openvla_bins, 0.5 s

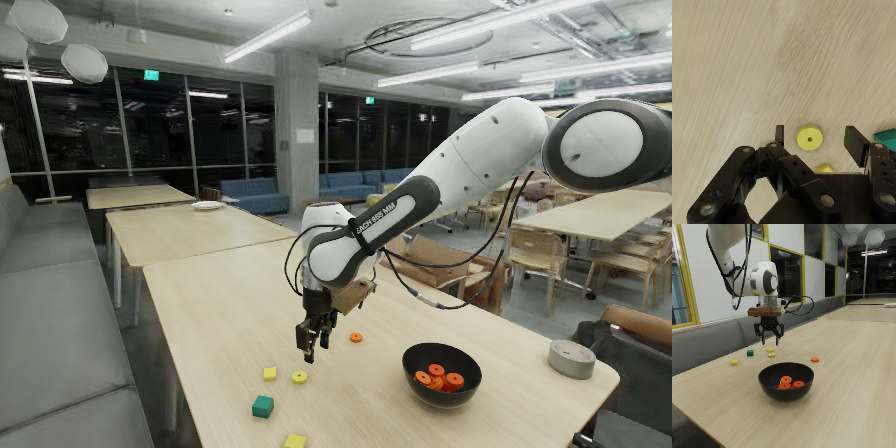R -44 294 749, -4 97 22, -49 17 -85, 59. Camera 550, 1 -97 -24

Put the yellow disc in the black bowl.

114 135 132 129 128 128 177
